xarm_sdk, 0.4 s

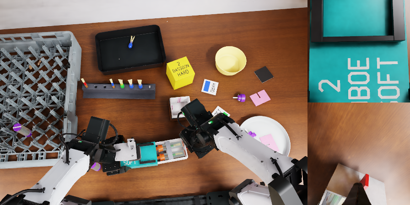R 192 -113 44, 3 21 -98, -85 -51 -13, 0. L 171 105 33, 2 -49 -87, -100 -4 1, 75. Camera 21 11 915, 36 -2 -93, -8 -100 -1
right.set_servo_cartesian([192.0, -112.8, 43.8, -172.3, 9.2, -57.6])
right.set_gripper_position(0)
left.set_servo_cartesian([171.4, 104.8, 32.5, 179.6, -29.4, -87.5])
left.set_gripper_position(682)

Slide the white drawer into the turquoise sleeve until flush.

right.set_servo_cartesian([194.1, -90.7, 45.1, -172.2, 7.7, -58.4])
right.set_gripper_position(2)
left.set_servo_cartesian([172.4, 106.4, 32.8, 179.6, -29.3, -86.9])
left.set_gripper_position(302)
